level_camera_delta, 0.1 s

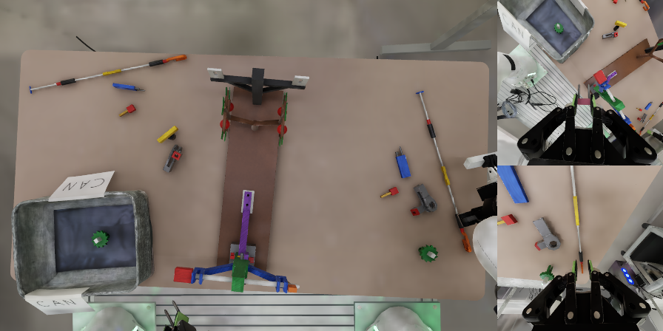R 501 794 -102, 7 96 -25, 96 0 29, 29. L -137 581 -265, -5 95 30, 65 -20 73, 31. Camera 852, -2 100 2, 100 2 0

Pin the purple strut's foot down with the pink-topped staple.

R500500500500500500501 L518476537491493489469
